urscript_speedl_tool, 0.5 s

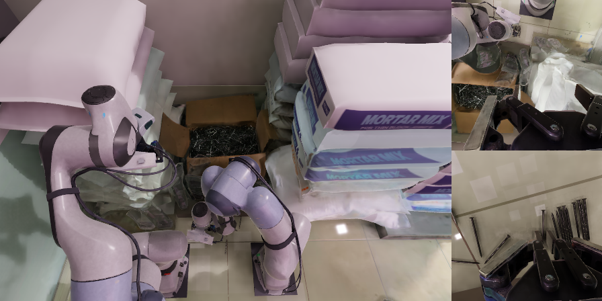R -99 1365 348, -1 100 0, -98 0 21, 15. L -269 700 401, -1 100 8, -98 0 -19, 88. Camera 1379, 1 84 54, 100 -2 0

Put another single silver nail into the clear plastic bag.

speedl(in_tool([0.001, 0.000, -0.019, 0.01, 0.00, 0.00]), a=5) # right
rq_move(255) # right
speedl(in_tool([0.000, 0.000, 0.000, 0.00, 0.00, 0.00]), a=5) # left
rq_move(0) # left
